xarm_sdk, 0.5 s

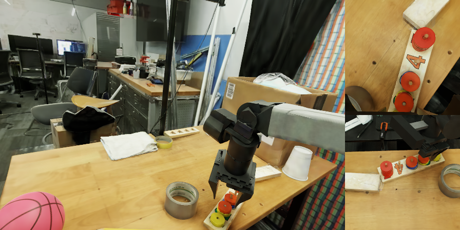R 388 59 60, 26 -28 -92, -80 -60 -5, 51. Camera 139 409 409, 80 -51 -32, -51 -85 10
arm.set_servo_cartesian([387.6, 58.6, 60.3, -177.2, -22.2, -54.5])
arm.set_gripper_position(590)

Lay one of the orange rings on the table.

arm.set_servo_cartesian([384.5, 57.6, 56.0, -178.4, -21.5, -54.5])
arm.set_gripper_position(587)
